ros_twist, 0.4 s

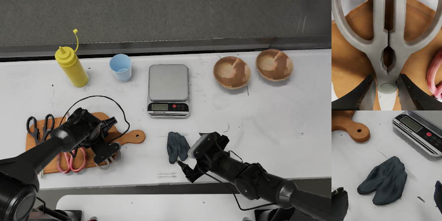R 201 -72 86, 50 54 -67, 74 -68 0, 99. L 256 233 39, 15 14 -98, -57 82 3, 25. Camera -3 -4 863, 39 1 -92, -1 -100 -1

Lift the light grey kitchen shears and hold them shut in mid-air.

right_twist: {linear: {x: 0.000, y: 0.000, z: 0.000}, angular: {x: 0.00, y: 0.00, z: 0.00}}
right_gripper: {position: 0.099}
left_twist: {linear: {x: -0.003, y: 0.001, z: -0.003}, angular: {x: 0.00, y: 0.00, z: 0.00}}
left_gripper: {position: 0.000}
